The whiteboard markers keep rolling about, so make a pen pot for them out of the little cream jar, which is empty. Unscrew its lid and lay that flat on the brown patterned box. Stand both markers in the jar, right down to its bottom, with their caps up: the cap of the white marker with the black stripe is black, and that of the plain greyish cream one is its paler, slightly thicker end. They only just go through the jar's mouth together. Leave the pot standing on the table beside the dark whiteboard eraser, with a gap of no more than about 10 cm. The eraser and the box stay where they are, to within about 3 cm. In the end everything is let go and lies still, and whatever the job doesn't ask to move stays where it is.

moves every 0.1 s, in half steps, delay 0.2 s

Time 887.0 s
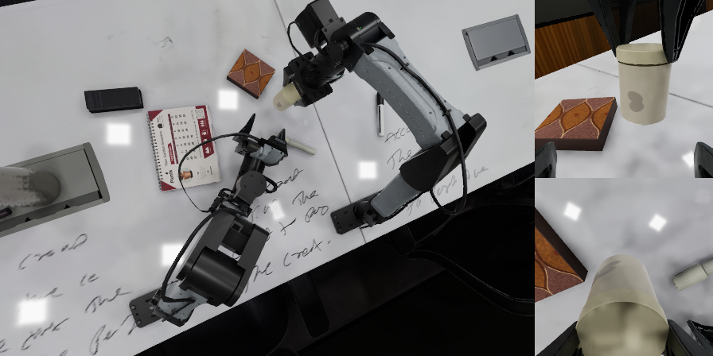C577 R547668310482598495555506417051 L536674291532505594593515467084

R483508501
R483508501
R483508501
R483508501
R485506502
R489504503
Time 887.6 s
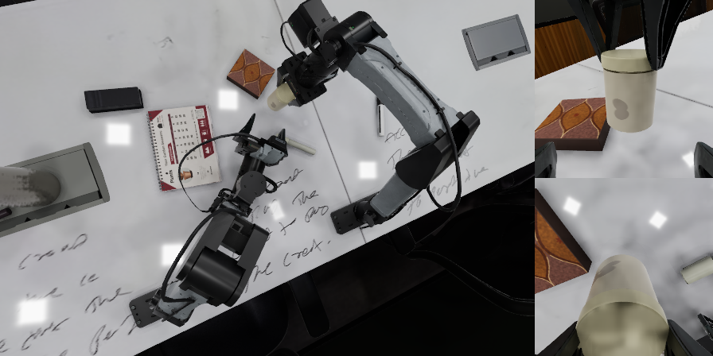C577 R546669310481598495556506417051 L536674291532505594593515467084

R495500503
hold
hold
hold
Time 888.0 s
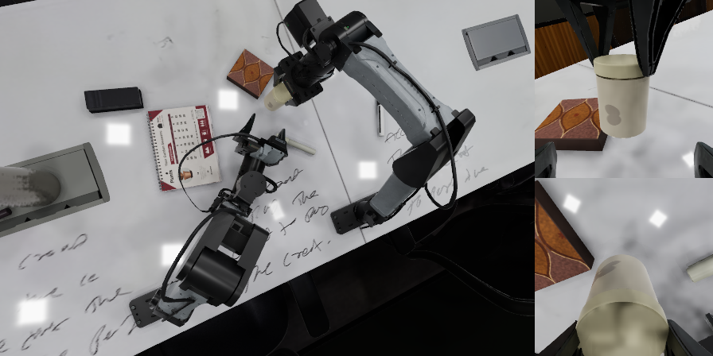C577 R544669310480598494556506418051 L536674291532505594593515467084

hold
L501500504500500500487
L505500512500500500487
L511500528500500500493
L513502541
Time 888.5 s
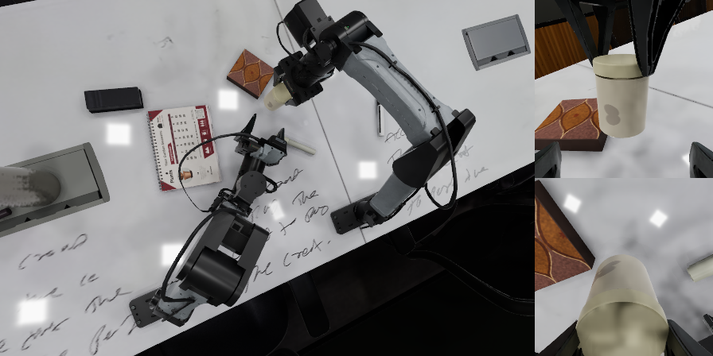C577 R544669310480598494556507418051 L537674291532504594593515467075

L517506559
L517510567
L517514565495500505500
L515516558493502504500
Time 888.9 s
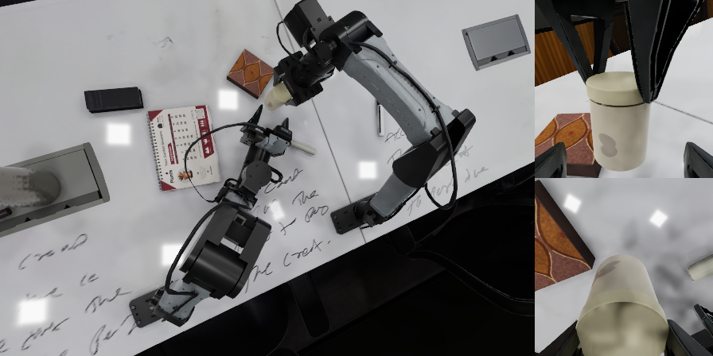C577 R544669310480598495556507418051 L540672300532501595594514468072

L512518541493502504500
L506518529493502504500
L503518513495502505500
L498514506495502503500
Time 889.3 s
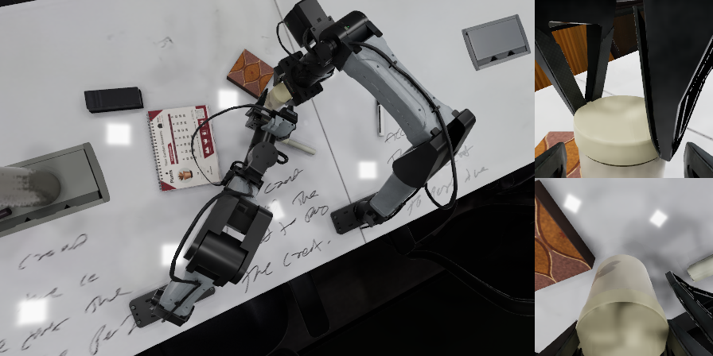C577 R544669310480598495556507418051 L543673308532502595594514468072

L497510503
L497508503
L497506503
L497504503
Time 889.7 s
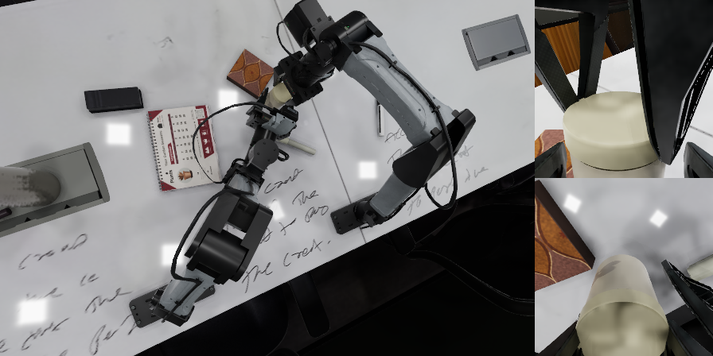C577 R544669310480598495556507418051 L543674309532504595593514468072

L497504503
L498502501
hold
hold
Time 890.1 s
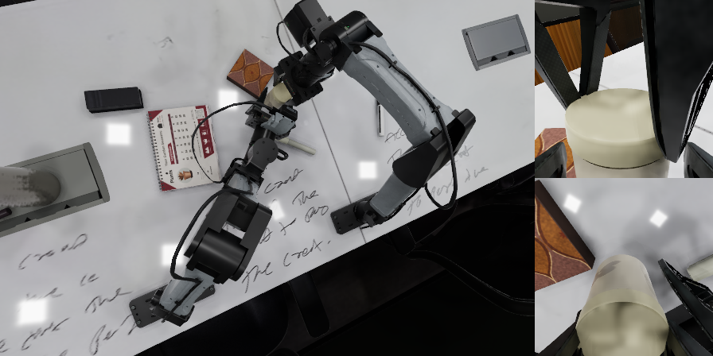C577 R544669310480598495556507418051 L543674309532504595593515467072

hold
L500500500500500500460
L500500500500500500460
L500500500500500500460
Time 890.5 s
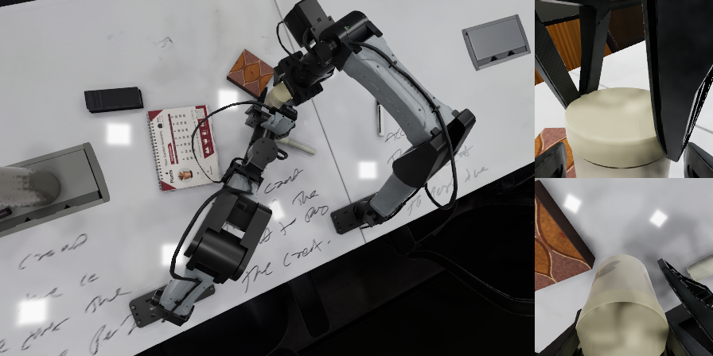C577 R544669310480598494556507418051 L543674309533505594593515467062

L500500500500500500460
L500500500500500500460
L500500500500500500460
R500500500506468502490
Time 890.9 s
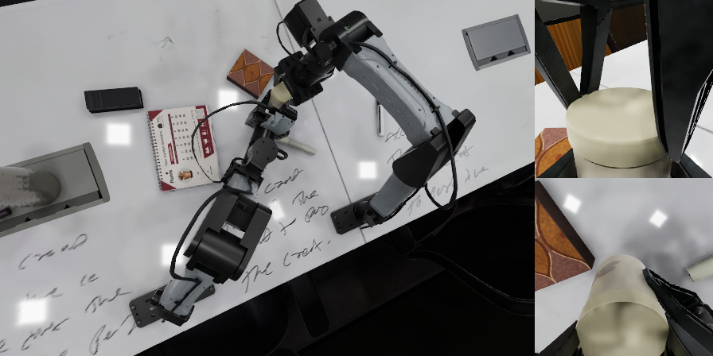C577 R544669310480598494556507417051 L543674309533505594593515467048

R500500500513434504490
R500500500523392508490
R502500499528362510490
R502496501532344511490
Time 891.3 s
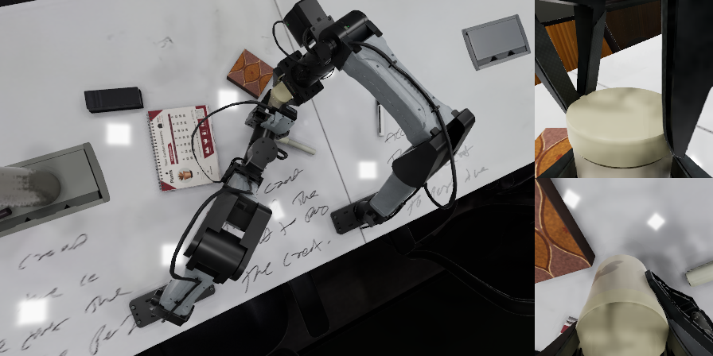C577 R544669310480598494572511431051 L543674309532505595593515468048

R503494503534336512490
R505486504532346513490
R505480505530358512490
R507468506524394511490
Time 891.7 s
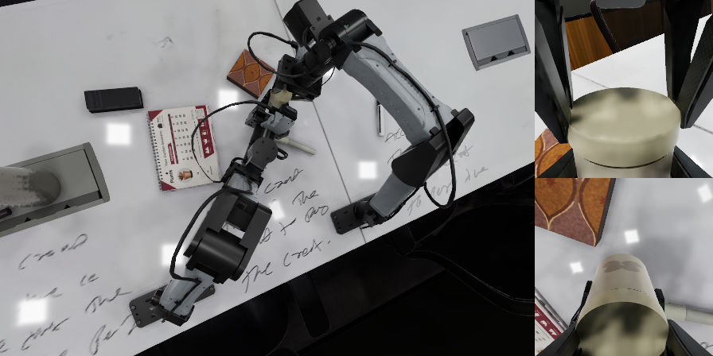C577 R544669310480598493598520499051 L543674309532504595593514467048

R509458507516426509490 L501506498
R507458506510456507490 L502506499
R510466503503474503490 L501500498
R511484499500486500490 L501494498
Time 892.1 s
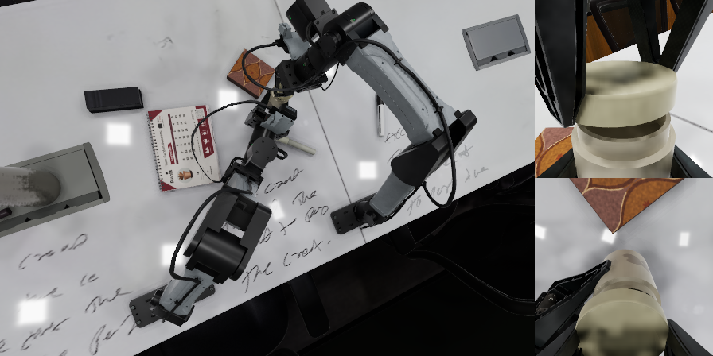C577 R544663311478597495588522543051 L543675309533506594593515467048

R509498496496492499490 L500492500
R509506498496496499490 L500492500
R506506500 L498492499
R504506501 L500492500
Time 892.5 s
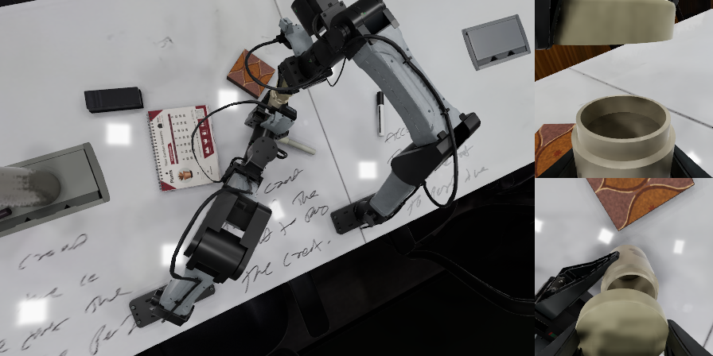C577 R545660311479598494586522547051 L543676309533506594593515467048

R503506503 L498492499
R503506503 L498492499
R502506501 L498494499
R500506500
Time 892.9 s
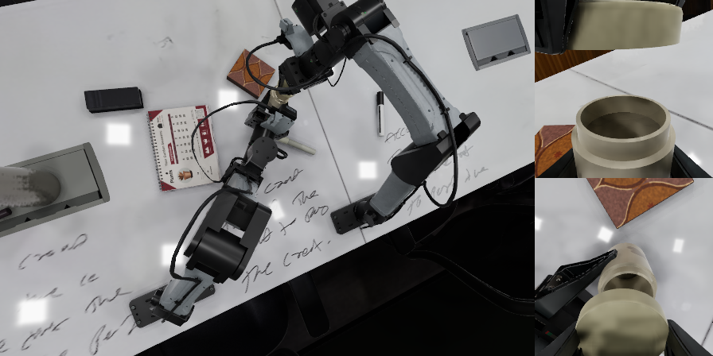C577 R546660311479598494585522547051 L543675309533505594593515467048

R498506499
R499506498
R500504500
R500502500
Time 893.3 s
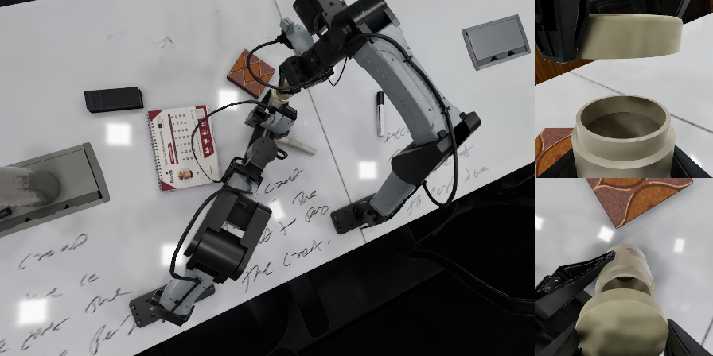C577 R546660311479597493585522548051 L543674309533505594593515467048

hold
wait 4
L488498497501502498490
L477496494500504494490
L449488484500510484490
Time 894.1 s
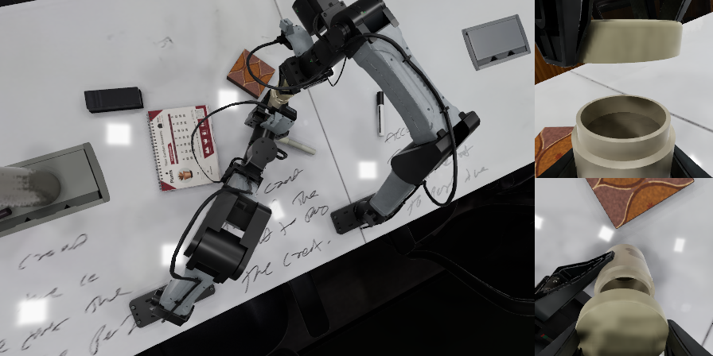C577 R546661311479597493585522548051 L543675309533505594593515467048

L425474479503516474490
R494508507502498499490 L400456472504522464490
R490514514503496497490 L393430468506528458490
R475534530508490494490 L406412480509534455490
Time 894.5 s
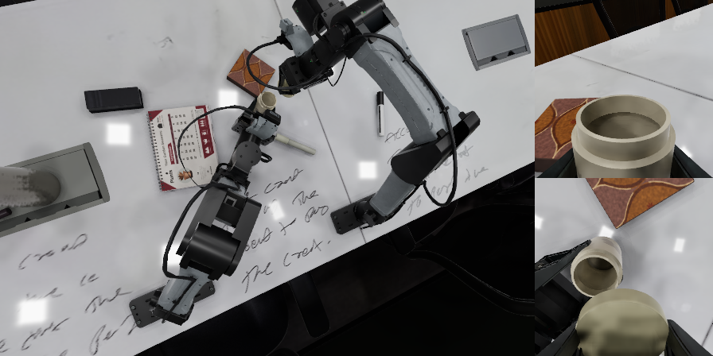C577 R546661311478597493585522548051 L530681305536510593593507464048

R464546546513484491490 L419408494510538457490
R450558567522480488490 L441412525513546462490
R439564576528474487490 L456420548512552466490
R441566579529474485490 L472420569514554473490
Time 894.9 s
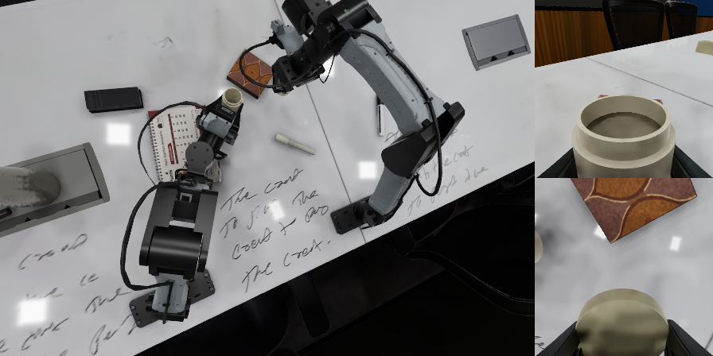C577 R542669316483598493584518552051 L509674305545501589589489455048

R446566576529476485490 L483446570508552479490
R461560564523482486490 L495480546497546487490
R471556550518484486490 L502498532490538491490
R485544531513490491490 L506510514485526494490
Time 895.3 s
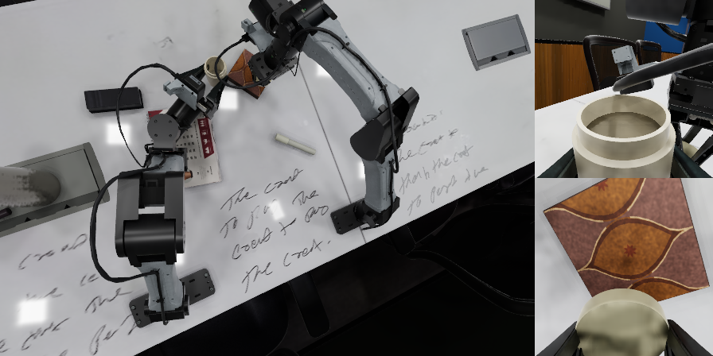C577 R533681325489599499578509562051 L502661318560484579578486439048

R492534521510494493490 L506512508487516496490
R497520512507496496490 L503514503488508497490
R498518508505496495490 L498512506490504497490
R499516504504496495490 L498510508490502497490
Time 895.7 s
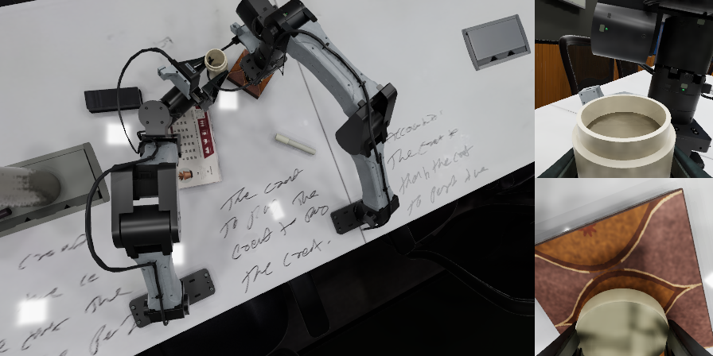C577 R531689330492600503576504565051 L503660320569484571569483429048

R499514502504498495490 L495510509492502498490
R499512502504498495490 L495508509494500498490
R499512502504498495490 L496506507
R499510502504498495490 L497504503
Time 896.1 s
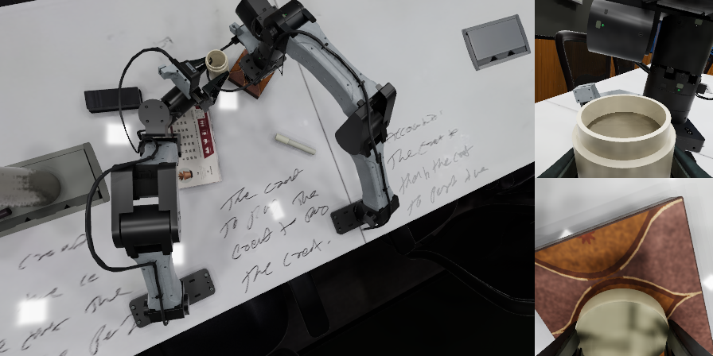C577 R531690330492600503575504566051 L503661320570485570568481429048

R499510502504498495490
R499510502
R499510502
R501510502
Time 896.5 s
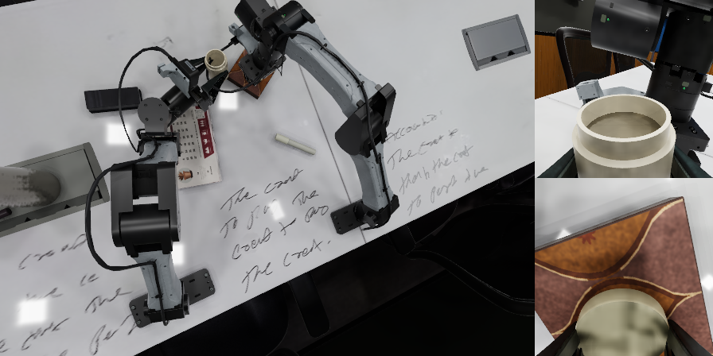C577 R531690330493600505575502566051 L503662321570486570568480429048

R502510501
R502510501
R502510501
R502508501
R502508501
R502508501
R502508501
R502508501
R502508501
R502508501
R502508501
R502504501499500498514
R502500501499500498505
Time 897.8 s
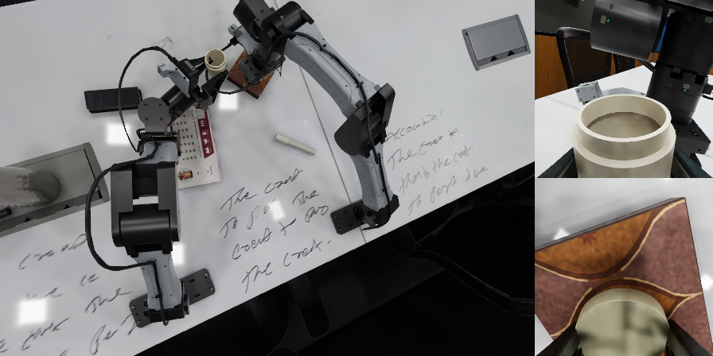C577 R531690330494600505575501567051 L503662321569486571568480429048

R502500501498500499524
R504500499498502499516
R505500497498502499511
R502500494
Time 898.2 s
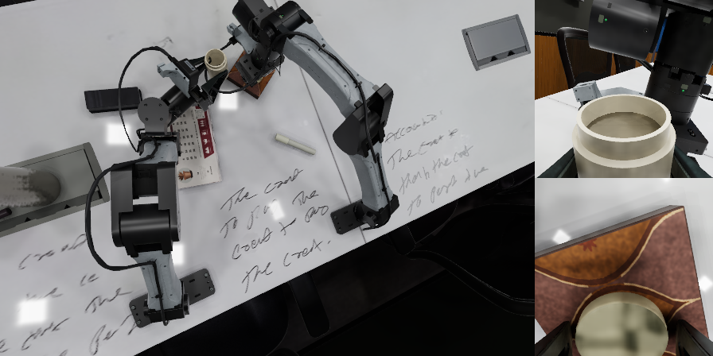C577 R531690331494600506574500567075 L503662321569486571568480429048

R502500494
R502500494
R505492489496498499500
R508484486495496496500
R525468470492490492500
R542452454489482487500
R566442419486474484500
R588432387485466479500
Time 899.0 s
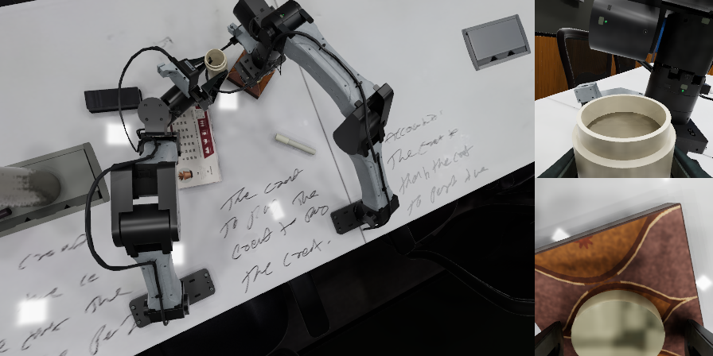C577 R532690330495600504573500569075 L503662321569486571568480429048

R591432359487456480474
R572430354493450488474
R548432364499446498486
R531440380501448502500
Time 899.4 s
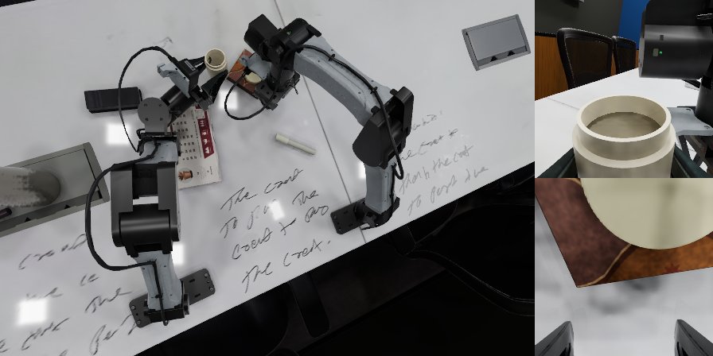C577 R546690311511599491561501579057 L503662321569486571568480429048

R517450417505458505500
R509456444505468505500
R502460478508482508500
R499458496507490510500
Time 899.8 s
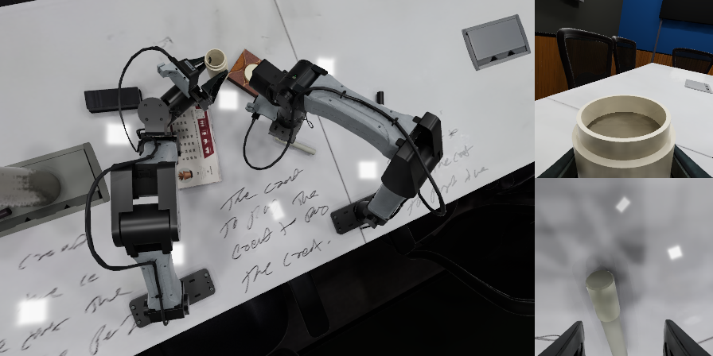C577 R552687290519598489540503592050 L503662321569486571568480429048

R497456503509496511500
R496454505509498511500
R496454505507498510500
R497454503507498510500
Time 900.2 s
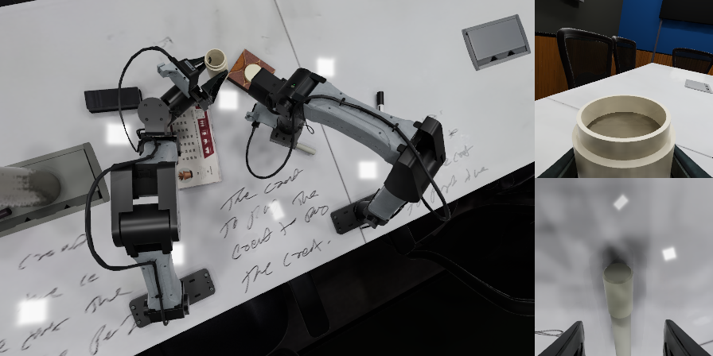C577 R553687288520597489535503594050 L503662321569486571568480429048

R499460502506500508500
R499470502505500505500
R502484501
R502494501
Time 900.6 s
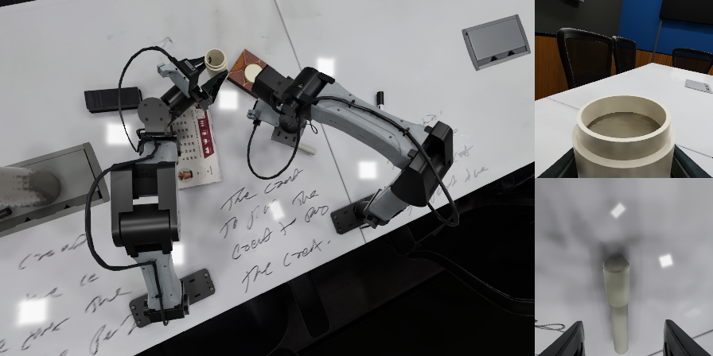C577 R552682288515599493534501594050 L503662321569486571568480429048

hold
hold
R497498503
hold
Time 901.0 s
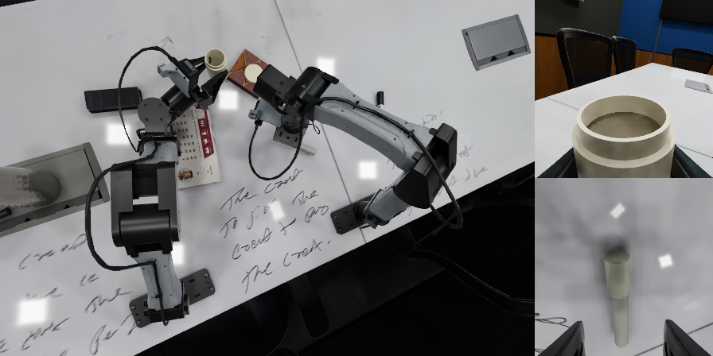C577 R553682288516598493534501594050 L503662321569486571568480429048

hold
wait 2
R498510499500500500492
R499516498500500500492
R497538497500500500495
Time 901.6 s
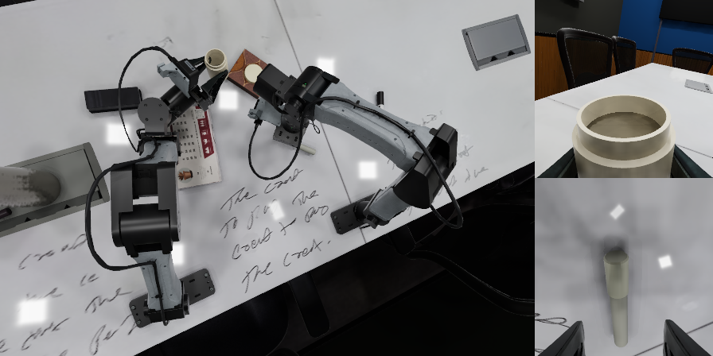C577 R552681288515599493534501594046 L503662321569486571568480429048

R497558495
R498576493
R494582492
R491574495
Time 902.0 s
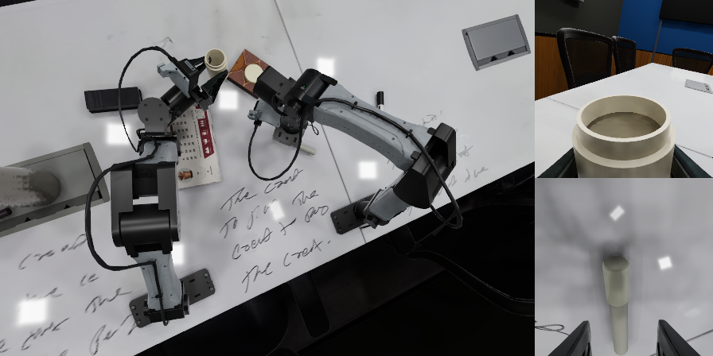C577 R553684288515599494534501594042 L503662321569486571568480429048

R491564495
R493546496
R497534495
R500530494
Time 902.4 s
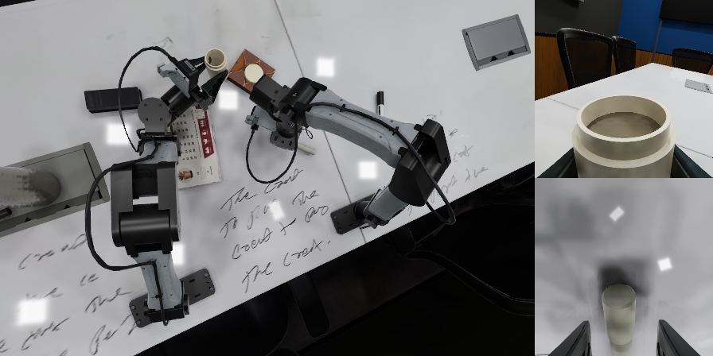C577 R552692288514599494533501594042 L503662321569486571568480429048

R505528491
R505528491
R505528489495500495500
R505524491
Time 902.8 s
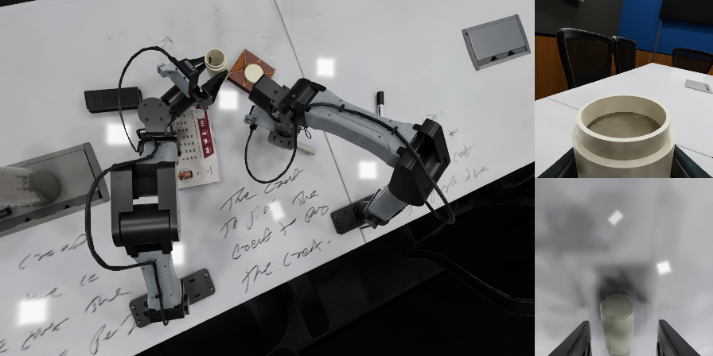C577 R551693288513599495533500594042 L503662321569486571568480429048

R502514494
R501504498
hold
hold
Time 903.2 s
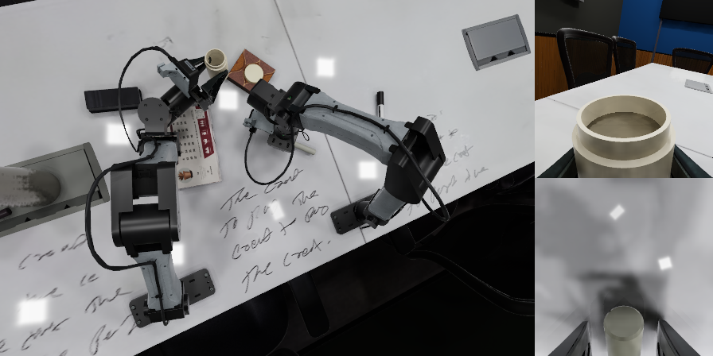C577 R552696287516599493533501594042 L503662321569486571568480429048

R500500500499500502460
R500500500499500502460
R500500500499500502481
R499500498499500502481
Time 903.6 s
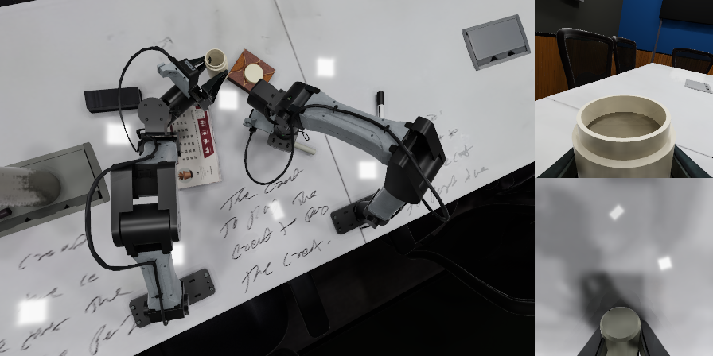C577 R552696287516599494533501594019 L503662321569486571568480429048

R501500498499500502481
R501490498
R501478498
R491448504500504508490
R482418512501506517490
R458376530506512539490
R440346545511516559490
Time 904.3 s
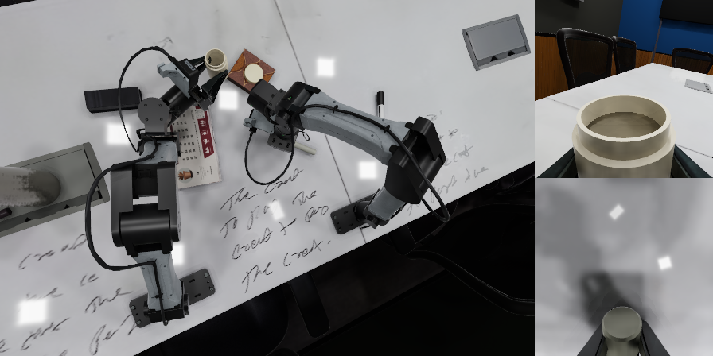C577 R552695287515599493533501594019 L503662321569486571568480429048

R423332561513518578490
R411332566515516589490
R398336569517508596490
R386332574522502600490
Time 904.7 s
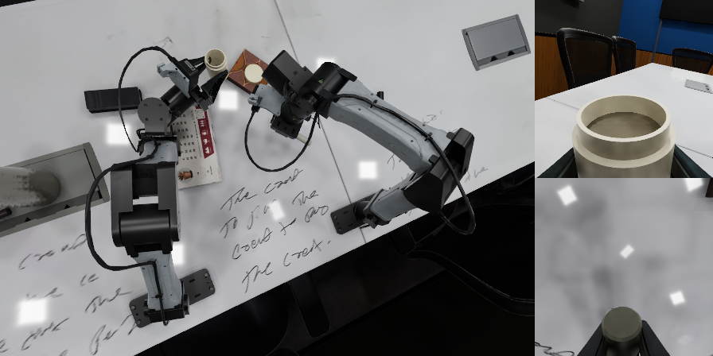C577 R543676294487599498540507592019 L503662321569486571568480429048

R380322579527494603490
R375310583535488605490
R375300583539480604490
R377290584546476604490
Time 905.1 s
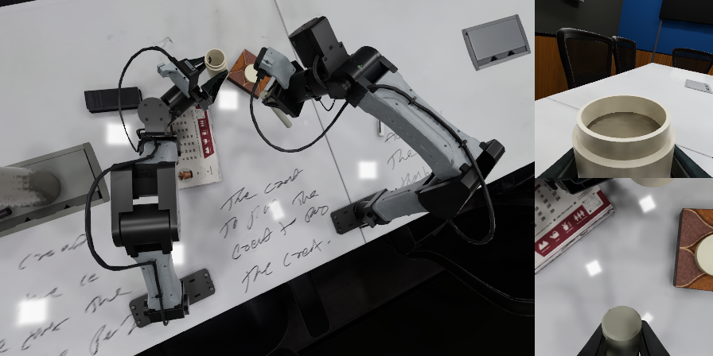C577 R530658304447585505538518591019 L503662321569486571568480429048

R376306580545472593490
R377334576542470580490
R385386561532472557490
R399420549524478542490
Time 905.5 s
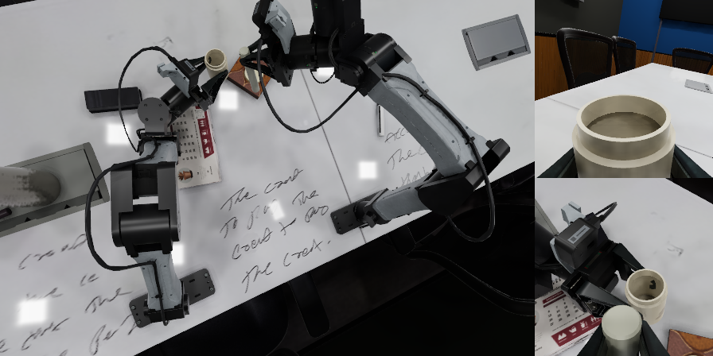C577 R512635317416552511522515596019 L503662321569486571568480429048

R425440531517484528490
R445448520515488521490
R460448510516492517490 L510498494
R473450507515496514490 L521500491499510502490
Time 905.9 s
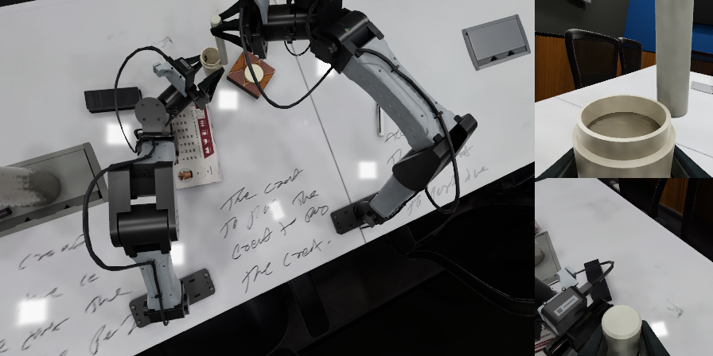C577 R499631325408538505511513599019 L500662322566486574571479432048

R480450505515496514490 L528500489501512502490
R481450503515496514490 L525500491501512502490
R480450505517496515490 L525500491501510502490
R478450504517496515490 L523500492501510502490
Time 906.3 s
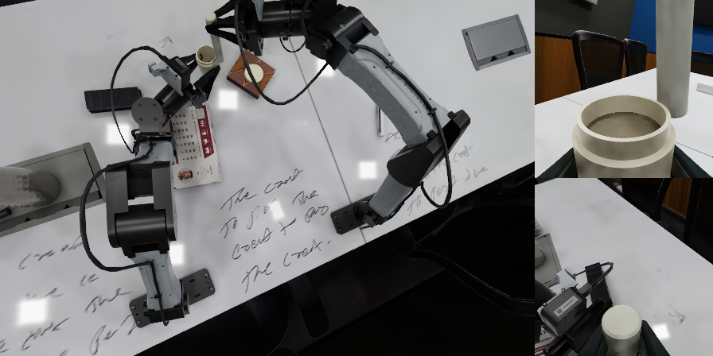C577 R498631326408538504510513599019 L498662322565486575572479434048

R480450505517496515490 L521500491499510502490
R482452503517496515490 L521502491499508502490
R485458502515498514490 L519504491499508502490
R491470504511500511490 L510504493
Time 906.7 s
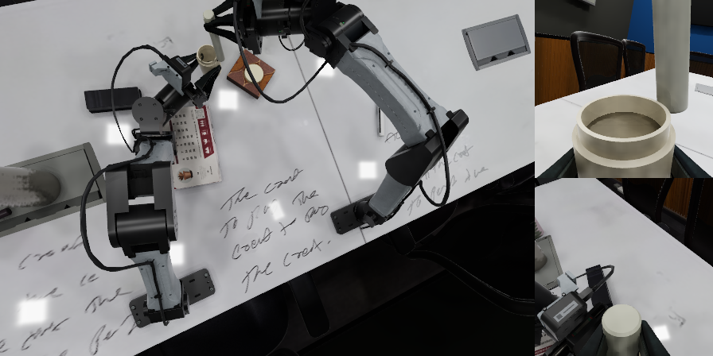C577 R496628326407536504508512599019 L500661322567485573570479432048

R505500504 L470500510499488498490
R515518504493504494490 L440498523499478496490
R516524502490504491490 L439498525499476496490
R513524499490502491490 L459498522499480496490
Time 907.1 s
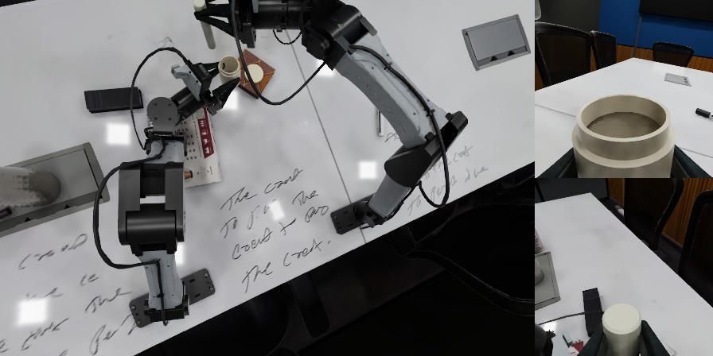C577 R493621326404527505506503600019 L508662318576487564561481423048

R511522497492502492490 L484498514499486496490
R511518499493502494490 L496500507499492498490
R508510500495502496490
R506498502
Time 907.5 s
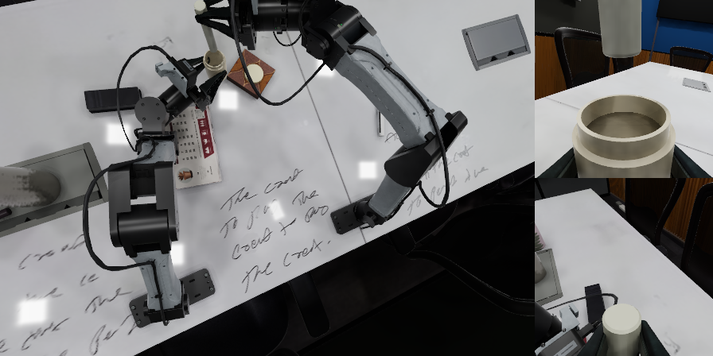C577 R494625325405531504506506600019 L502662321570486570568480429048

R504490501 L504500499
R502488501 L505500497
R500488500 L505500497
R500488500 L505500497
